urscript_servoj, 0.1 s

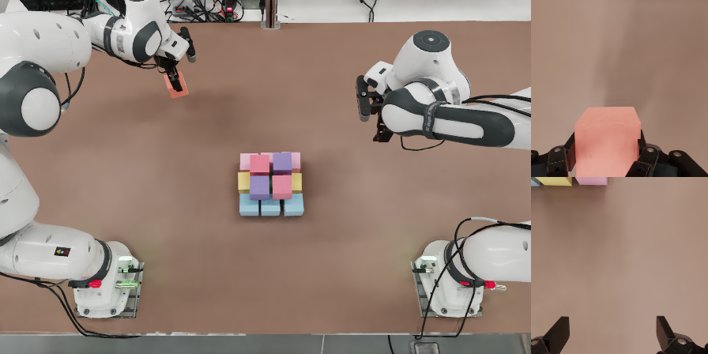R joints 10 -12 20 -144 6 134 -64, 385 -300 193, 0 0 -100, 100 1 0, 86. L joints -8 27 -10 -106 6 134 51, 612 347 106, -1 0 -100, -95 -32 1, 57. Camera -93 29 1035, 35 0 -94, 0 -100 0
servoj([0.1694, -0.2133, 0.3528, -2.5196, 0.1035, 2.3378, -1.1245]) # right
rq_move(0) # right
servoj([-0.1365, 0.4723, -0.1787, -1.8522, 0.0978, 2.3326, 0.8833]) # left
rq_move(87) # left

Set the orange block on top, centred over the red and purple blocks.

servoj([-0.1486, 0.4466, -0.1857, -1.8811, 0.0987, 2.3355, 0.8719]) # left
rq_move(205) # left
